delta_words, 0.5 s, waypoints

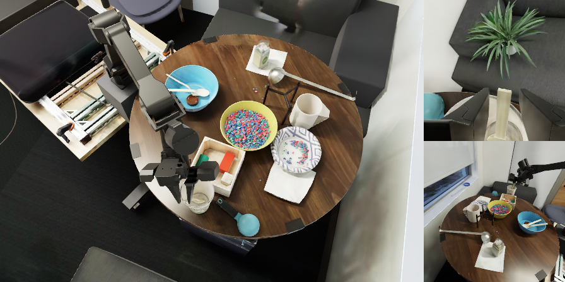R -70 731 210, 13 69 -71, -96 25 7, 23. Camera 872, 0 89 45, 100 0 0

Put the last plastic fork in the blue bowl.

R right 2 down 1 near 1 tipaway 0 close 15
